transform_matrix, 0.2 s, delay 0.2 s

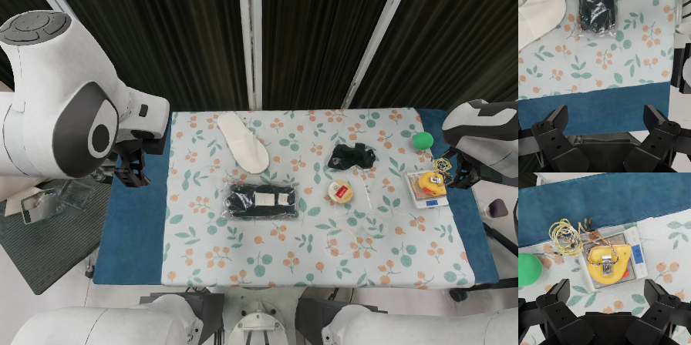R 440 -514 127, -1 1 -100, -99 11 1, 85. L 332 257 327, 0 0 -100, -100 1 0, 85. Camera 93 13 857, 39 2 -92, 5 -100 0
right matrix: -0.108 -0.994 -0.008 0.440 -0.994 0.108 0.011 -0.514 -0.010 0.009 -1.000 0.127; gripper: 0.085
left matrix: -0.006 -1.000 0.002 0.332 -1.000 0.006 0.003 0.257 -0.003 -0.002 -1.000 0.327; gripper: 0.085

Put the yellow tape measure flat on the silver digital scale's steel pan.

right matrix: -0.106 -0.994 -0.012 0.438 -0.994 0.106 0.010 -0.509 -0.009 0.013 -1.000 0.128
